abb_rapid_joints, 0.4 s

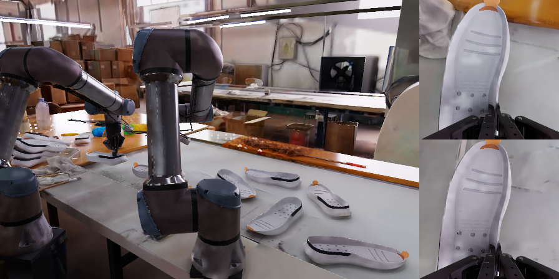R joints 107 -71 107 -127 -90 128, 493 -11 88, 1 0 -100, 94 -33 1, 4. L joints 80 -60 90 -120 -89 100, 661 325 84, 0 0 -100, 94 -33 -1, 4. Camera -723 -403 572, 95 16 -27, 17 -99 0
T_ROB_R: MoveAbsJ [107.4,-70.9,106.9,-126.7,-89.9,127.5], vmax, fine, tool0;
T_ROB_R: g_MoveTo 3.7;
T_ROB_L: MoveAbsJ [79.8,-60.4,90.3,-119.7,-89.4,99.9], vmax, fine, tool0;
T_ROB_L: g_MoveTo 3.7;

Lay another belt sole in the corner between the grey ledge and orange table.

T_ROB_R: MoveAbsJ [112.0,-66.6,100.9,-124.5,-89.8,134.1], vmax, fine, tool0;
T_ROB_R: g_MoveTo 0.0;
T_ROB_L: MoveAbsJ [80.2,-61.3,91.4,-120.4,-89.4,102.2], vmax, fine, tool0;
T_ROB_L: g_MoveTo 0.0;
